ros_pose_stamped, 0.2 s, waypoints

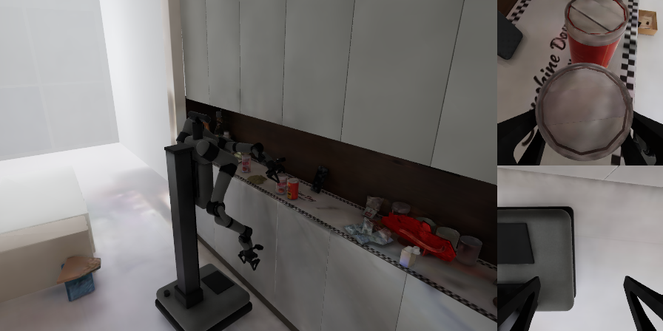R 180 -271 -429, 8 0 -100, 0 -100 0, 89. L 423 -292 86, 6 -75 -66, -100 -9 1, 64. Base. Camera -949 -1527 849, 63 70 -34, 75 -67 0
right_pose: {position: {x: 0.1800, y: -0.2713, z: -0.4289}, orientation: {x: 0.999, y: -0.001, z: 0.038, w: 0.002}}
right_gripper: {position: 0.0894}
left_pose: {position: {x: 0.4229, y: -0.2919, z: 0.0857}, orientation: {x: 0.675, y: -0.613, z: 0.301, w: 0.279}}
left_gripper: {position: 0.0642}
base: {forward: 0.0000, left: 0.0000, turn_left: 0.000}

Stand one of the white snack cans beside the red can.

right_pose: {position: {x: 0.1798, y: -0.2714, z: -0.4290}, orientation: {x: 0.999, y: 0.000, z: 0.038, w: 0.001}}
left_pose: {position: {x: 0.4243, y: -0.2959, z: 0.0853}, orientation: {x: 0.673, y: -0.611, z: 0.307, w: 0.283}}
left_gripper: {position: 0.0230}
base: {forward: 0.0000, left: 0.0000, turn_left: 0.001}
